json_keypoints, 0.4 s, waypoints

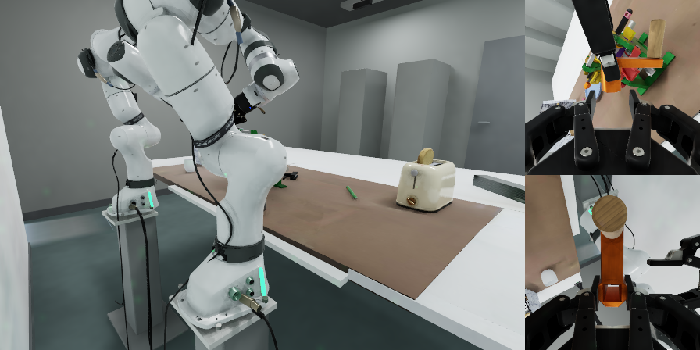R 189 1 304, -45 72 -53, -85 -16 50, 31. L 133 12 323, 84 17 -51, -38 -48 -79, 44. Camera -346 -914 327, 62 75 -22, 77 -64 0
{"right": {"points": [243.0, -85.3, 367.4, 211.1, 5.5, 291.2, 167.7, -2.6, 316.8]}, "left": {"points": [31.7, -8.5, 384.0, 120.3, -2.9, 297.0, 145.0, 27.7, 348.1]}}

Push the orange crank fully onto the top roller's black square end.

{"right": {"points": [289.8, -178.5, 349.2, 274.7, -76.4, 287.2, 254.9, -79.6, 290.0]}, "left": {"points": [104.8, 109.9, 435.9, 165.2, 112.8, 327.3, 194.8, 157.2, 364.2]}}
